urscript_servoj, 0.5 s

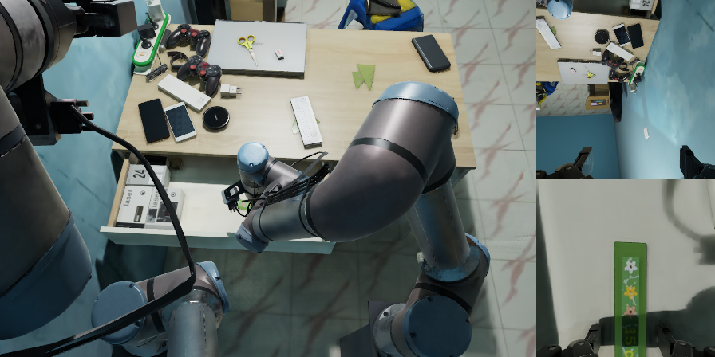R joints -29 -122 -120 -28 90 -18, 360 67 -83, -1 0 -100, -98 18 1, 61. L joints -70 -45 -81 -89 84 13, 247 229 724, 81 19 -56, -15 98 12, 87. Camera -84 -6 997, 45 4 -89, 5 -100 -2
servoj([-0.5099, -2.1327, -2.1003, -0.4925, 1.5759, -0.3143]) # right
rq_move(78) # right
servoj([-1.2139, -0.7844, -1.4138, -1.5535, 1.4707, 0.2286]) # left
rq_move(1) # left

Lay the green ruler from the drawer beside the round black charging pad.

servoj([-0.5105, -2.1315, -2.0980, -0.4924, 1.5768, -0.3149]) # right
rq_move(79) # right
